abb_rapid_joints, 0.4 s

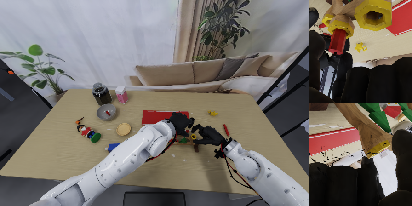R joints -108 -39 77 -93 -24 -29 -11, 387 -223 114, 3 94 -35, -100 2 -3, 38, tips 4 -123 206, 16 -164 197, -4 -128 129, 4 -129 100, 23 -132 101. L joints 69 -81 -36 -100 66 12 -28, 387 -176 178, -20 -60 -77, 93 -36 3, 30, tips -16 140 196, -5 172 188, -21 138 96, -6 135 87, 10 128 81. Camera 90 -17 708, 67 1 -74, 1 -100 -1
T_ROB_R: MoveAbsJ [-107.5,-39.2,76.9,-93.0,-23.6,-28.7,-10.5], vmax, fine, tool0;
T_ROB_R: g_MoveTo 37.9;
T_ROB_R: Set_thumb [4.4,-123.2,206.3];
T_ROB_R: Set_index [15.7,-164.2,197.1];
T_ROB_R: Set_middle [-4.1,-128.1,128.6];
T_ROB_R: Set_ring [4.4,-128.7,100.2];
T_ROB_R: Set_little [23.4,-131.6,101.1];
T_ROB_L: MoveAbsJ [69.3,-80.6,-36.1,-99.7,65.9,11.8,-28.1], vmax, fine, tool0;
T_ROB_L: g_MoveTo 29.9;
T_ROB_L: Set_thumb [-16.4,140.4,195.5];
T_ROB_L: Set_index [-4.5,172.3,187.8];
T_ROB_L: Set_middle [-20.6,138.4,96.0];
T_ROB_L: Set_ring [-5.9,134.9,86.8];
T_ROB_L: Set_little [10.5,127.8,80.7];

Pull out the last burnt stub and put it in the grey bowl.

T_ROB_R: MoveAbsJ [-106.3,-40.6,75.7,-91.4,-24.9,-29.2,-10.9], vmax, fine, tool0;
T_ROB_R: g_MoveTo 0.0;
T_ROB_R: Set_thumb [10.7,-130.4,202.1];
T_ROB_R: Set_index [19.0,-155.6,191.8];
T_ROB_L: MoveAbsJ [69.8,-80.8,-35.7,-98.1,66.0,11.1,-26.5], vmax, fine, tool0;
T_ROB_L: g_MoveTo 0.0;
T_ROB_L: Set_thumb [-6.5,150.3,189.9];
T_ROB_L: Set_index [0.7,160.5,180.4];
T_ROB_L: Set_little [10.4,127.8,80.7];
